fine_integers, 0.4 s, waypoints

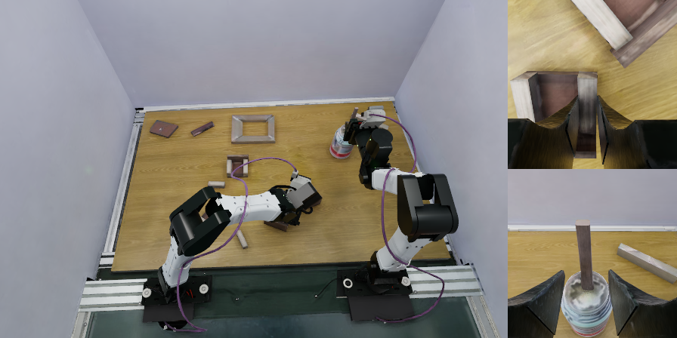R 489 -300 191, 100 3 -2, 3 -100 0, 46. L 226 -63 30, 48 -20 -86, -41 -91 -2, 17. Camera -171 49 970, 53 0 -85, -4 -100 -2
48908,-29992,19057,-22229,-332,-21841,4602,22603,-6287,3048,28733,-6246,8040,1678

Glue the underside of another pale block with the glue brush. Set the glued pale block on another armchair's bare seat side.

46933,-29871,19952,-22507,-421,-21455,4624,22688,-6378,3447,28639,-6247,7983,0
